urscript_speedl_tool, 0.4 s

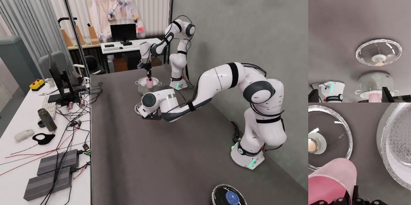R -39 703 1302, 17 97 -14, 12 12 98, 7. L 0 654 801, 7 70 71, -100 1 9, 88. Camera 950, 0 61 79, 100 0 0

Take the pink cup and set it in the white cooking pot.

speedl(in_tool([0.058, 0.243, -0.044, 0.00, 0.01, 0.00]), a=5) # right
rq_move(254) # right
speedl(in_tool([0.002, -0.002, -0.001, 0.00, -0.01, 0.00]), a=5) # left
rq_move(1) # left
